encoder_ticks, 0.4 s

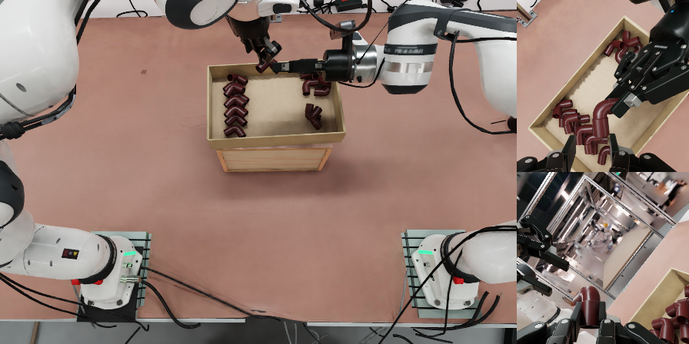R joints 17 3 18 -127 112 116 -82, 427 -2 411, -1 100 0, 58 0 -81, 22. L joints -6 10 -49 -84 13 99 -10, 418 48 473, 17 -7 -98, -72 -69 -8, 40. Camera -55 34 1047, 32 2 -95, -1 -100 -2
2236,2080,2248,599,3324,3363,1113,22,1980,2159,1489,1089,2201,3179,1935,40

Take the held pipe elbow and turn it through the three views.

2240,2072,2248,593,3330,3370,519,0,1980,2159,1489,1089,2201,3179,1935,40
